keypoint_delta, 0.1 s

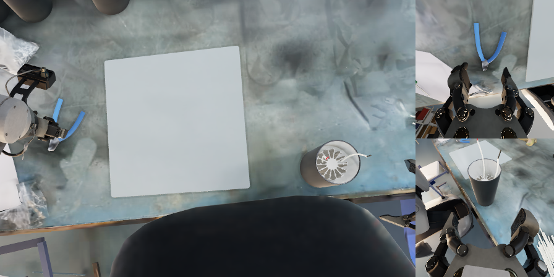R 374 875 34, -81 42 41, 46 0 89, 120. L -360 944 169, 2 100 9, 97 0 -25, 68. Camera 1015, 0 99 15, 100 0 0

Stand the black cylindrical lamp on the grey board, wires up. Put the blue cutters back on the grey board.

R500500500498500496502500504 L499503498504500497495500498
